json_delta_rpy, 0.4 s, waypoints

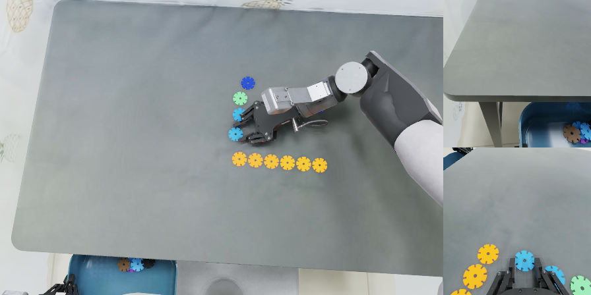R 401 -25 13, -26 80 -54, 94 33 3, 27. L 71 340 -61, 74 -6 -67, -1 -100 7, 3. Camera 147 6 854, 25 2 -97, 4 -100 -1

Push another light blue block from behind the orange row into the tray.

{"right": {"position": {"x": -40.4, "y": 51.3, "z": -1.0}, "rotation": {"roll": 0.1, "pitch": 0.0, "yaw": 9.1}}, "left": {"position": {"x": 0.1, "y": -0.1, "z": 0.0}, "rotation": {"roll": 0.0, "pitch": 0.0, "yaw": -0.1}, "grip": 0.00}}
